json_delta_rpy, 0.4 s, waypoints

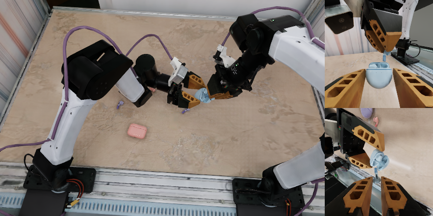R 235 -130 160, -12 42 -90, 16 -88 -44, 15. L 263 -94 119, -32 -95 5, -95 33 3, 49. Camera -125 8 716, 48 1 -87, 6 -100 2

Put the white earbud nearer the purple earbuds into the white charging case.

{"right": {"position": {"x": 3.8, "y": 4.0, "z": -5.5}, "rotation": {"roll": 0.2, "pitch": 0.5, "yaw": 1.0}, "grip": 0.11}, "left": {"position": {"x": 0.3, "y": -0.1, "z": 0.2}, "grip": 0.49}}
